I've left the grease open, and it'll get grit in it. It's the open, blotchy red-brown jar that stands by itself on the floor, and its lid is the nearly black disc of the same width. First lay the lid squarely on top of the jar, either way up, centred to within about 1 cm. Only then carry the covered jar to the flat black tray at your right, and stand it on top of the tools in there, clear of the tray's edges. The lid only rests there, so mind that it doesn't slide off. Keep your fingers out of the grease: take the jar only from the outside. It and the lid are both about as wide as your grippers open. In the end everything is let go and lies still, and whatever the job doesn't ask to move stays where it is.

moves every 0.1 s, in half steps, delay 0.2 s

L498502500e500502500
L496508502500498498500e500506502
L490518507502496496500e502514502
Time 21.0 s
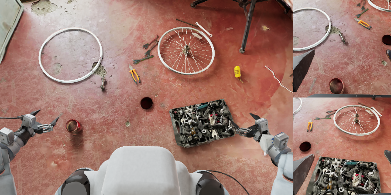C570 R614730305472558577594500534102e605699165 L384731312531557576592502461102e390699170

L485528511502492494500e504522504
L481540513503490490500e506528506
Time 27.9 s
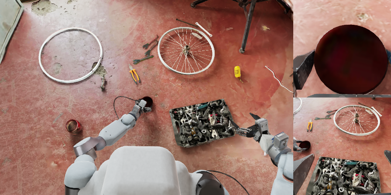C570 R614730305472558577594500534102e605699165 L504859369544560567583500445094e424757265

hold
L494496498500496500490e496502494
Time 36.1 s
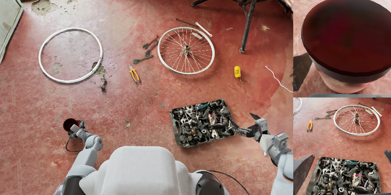C570 R614730305472558577594500534102e605699165 L368847318430553548557500582099e408753210

L494502500500500500460
L494502500
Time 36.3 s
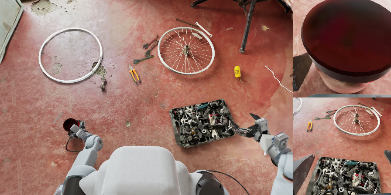C570 R614730305472558577594500534102e605699165 L368847318430553548557500582099e408753210

L496502500
L496490500
L496478500
L494478500
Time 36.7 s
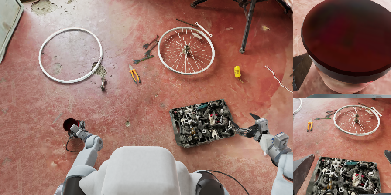C570 R614730305472558577594500534102e605699165 L368847318430553548557500582099e407753210

L494484506
L494492504
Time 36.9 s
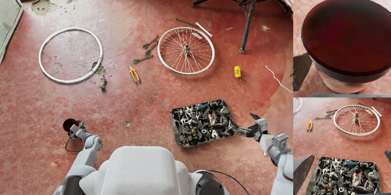C570 R614730305472558577594500534102e605699165 L368845318430554548557500582099e407752209

L494494502
L494494504
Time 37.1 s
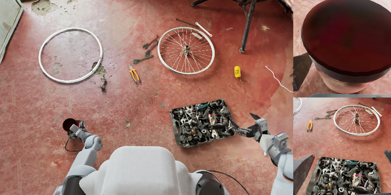C570 R614730305472558577594500534102e605699165 L368845318430553548557500582099e406752209

L494494504
L496494504
L496494504
L496494504
L496494504
L496494504
L496496502
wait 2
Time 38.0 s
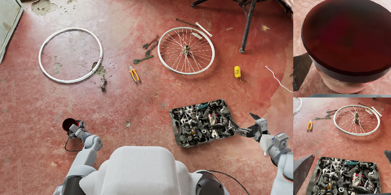C570 R614730305472558577594500534102e605699165 L367845318430553548557500582099e406752209

hold
hold
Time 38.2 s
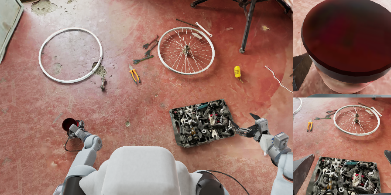C570 R614730305472558577594500534102e605699165 L367844318430553548557500582099e406752209

L513494515500504500490e496500504
L552474552502518500490e483496515
L607444596506536502490e466490527
L663418622510552501490e453482540
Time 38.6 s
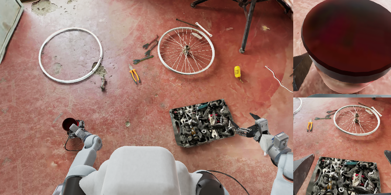C570 R614730305472558577594500534102e605699165 L370843321432553551560500580099e404751210

L709406615510562499490e443474546
L737402583506570500490e438466551
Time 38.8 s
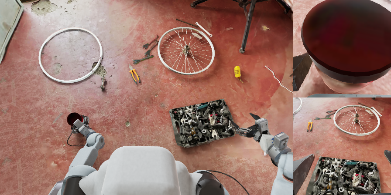C570 R614730305472558577594500534102e605699165 L384835333442551563573499568099e400750214

L749404538504572502490e436460553
L740414491500570502490e438454553
